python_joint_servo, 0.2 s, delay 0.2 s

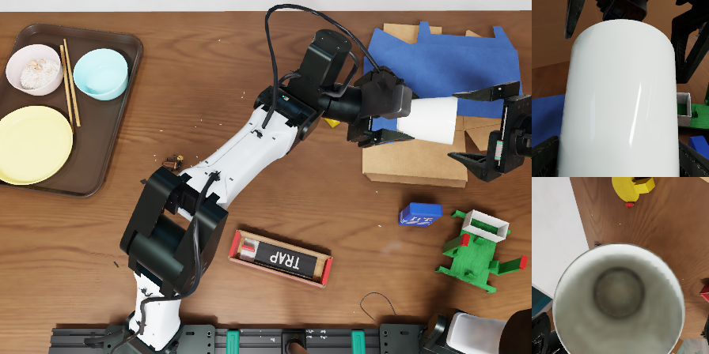R joints -21 84 81 -70 -50 59, 322 -242 280, 46 64 -61, -78 -4 -63, 90. L joints -36 116 90 -2 57 35, 350 -175 251, -9 -96 -26, -97 15 -19, 64. Camera 18 52 908, 33 1 -94, 0 -100 -1
right.servo_j([-0.365, 1.473, 1.422, -1.225, -0.878, 1.030])
right.gripper.move(0.090)
left.servo_j([-0.635, 2.023, 1.577, -0.034, 0.995, 0.607])
left.gripper.move(0.064)

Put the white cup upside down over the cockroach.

right.servo_j([-0.511, 1.739, 1.728, -1.363, -0.975, 0.437])
left.servo_j([-0.578, 1.901, 1.431, -0.074, 0.953, 0.423])
left.gripper.move(0.048)
